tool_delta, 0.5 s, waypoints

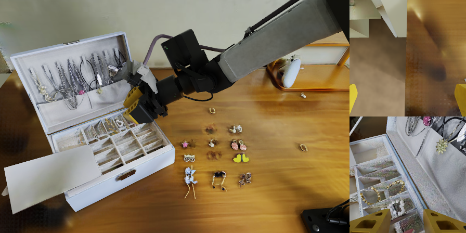R -94 377 388, -88 47 -12, -13 1 99, 31. L -493 149 346, -3 89 46, 100 -1 9, 94. Camera 453, 3 71 70, 100 -4 0

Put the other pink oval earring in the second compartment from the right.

R529493461500500500507 L500500500500500500500
